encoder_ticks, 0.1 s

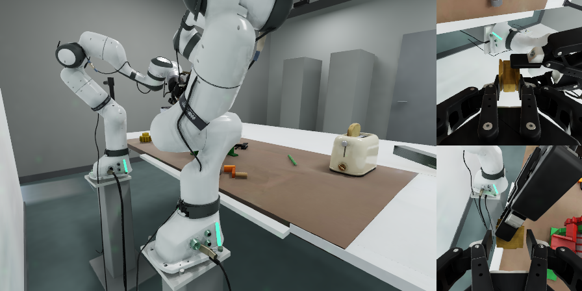R joints 73 -42 -19 -150 27 138 -58, 187 6 300, -18 67 -72, 98 21 -6, 51. L joints -16 -42 -20 -149 -72 95 -9, 179 23 303, -38 -75 -54, 20 -63 75, 28. Camera -346 -914 327, 62 75 -22, 77 -64 0
2882,1567,1837,337,2350,3622,1392,51,1870,1567,1822,352,1231,3132,1942,28

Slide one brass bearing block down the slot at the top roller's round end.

2881,1566,1837,330,2350,3625,1391,51,1868,1570,1823,359,1232,3129,1943,0
